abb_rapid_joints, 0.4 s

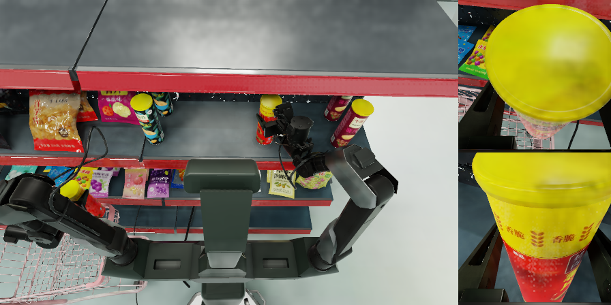R joints 28 98 -40 -52 -6 -3, 409 -142 163, 90 38 -19, 39 -92 1, 67. L joints 86 101 -6 -29 -67 62, 157 510 19, 90 12 -42, 14 -99 1, 67. Camera -159 -1 828, 52 -1 -85, 2 -100 2
T_ROB_R: MoveAbsJ [28.3,98.3,-39.6,-51.7,-6.4,-3.2], vmax, fine, tool0;
T_ROB_R: g_MoveTo 66.9;
T_ROB_L: MoveAbsJ [85.5,101.0,-6.2,-29.2,-67.2,62.1], vmax, fine, tool0;
T_ROB_L: g_MoveTo 66.5;

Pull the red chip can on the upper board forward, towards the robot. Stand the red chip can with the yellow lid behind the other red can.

T_ROB_R: MoveAbsJ [29.3,94.5,-34.5,-53.9,-7.0,-3.0], vmax, fine, tool0;
T_ROB_R: g_MoveTo 56.0;
T_ROB_L: MoveAbsJ [81.6,90.8,-6.3,-24.0,-67.9,58.3], vmax, fine, tool0;
T_ROB_L: g_MoveTo 55.8;
